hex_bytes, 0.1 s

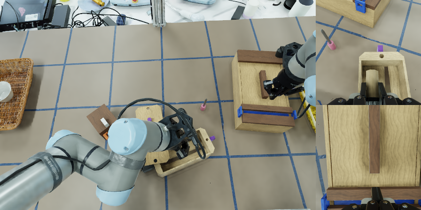R 384 668 331, 0 100 0, 99 0 -10, 2. L 64 664 180, 49 84 21, 37 2 -93, 20. Camera 817, -4 91 41, 100 4 0

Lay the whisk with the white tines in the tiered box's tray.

800800800800800800FAC8027FA7FF8047FA801FFF
